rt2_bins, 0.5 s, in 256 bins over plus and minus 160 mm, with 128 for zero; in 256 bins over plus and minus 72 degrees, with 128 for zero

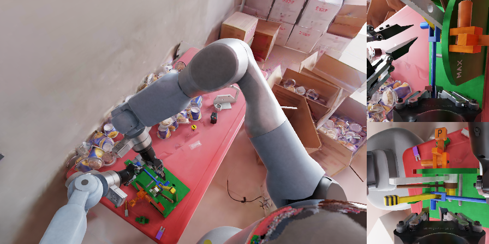R 394 -151 129, -42 5 -91, 90 -12 -42, 20. L 498 -151 86, -1 -70 -71, 10 71 -70, 7. Camera 149 61 906, 34 -50 -80, -82 -57 0

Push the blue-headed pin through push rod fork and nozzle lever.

0 128 128 128 128 128 128 208 128 128 128 128 128 128 210
